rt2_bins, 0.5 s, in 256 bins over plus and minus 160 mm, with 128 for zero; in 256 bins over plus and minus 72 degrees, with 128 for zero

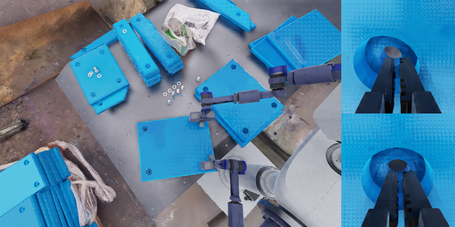R 372 -13 44, -4 1 -100, 61 79 -2, 3. L 126 146 54, 3 9 -100, -60 -79 -9, 3. Camera 326 287 1196, 18 -16 -97, -67 -74 -1

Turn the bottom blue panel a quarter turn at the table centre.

0 136 126 128 128 128 137 242 130 113 128 128 128 136 240
